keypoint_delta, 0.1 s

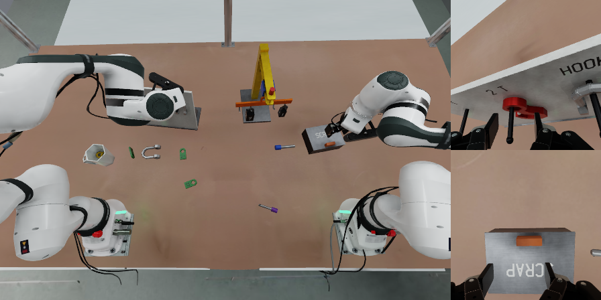R 470 813 383, 3 100 1, -98 3 -18, 68. L -295 730 482, -33 78 53, 84 50 -20, 48. Camera 935, -1 93 36, 100 1 0

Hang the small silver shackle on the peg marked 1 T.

R500500500505500501496501499 L501486490499500500499500499
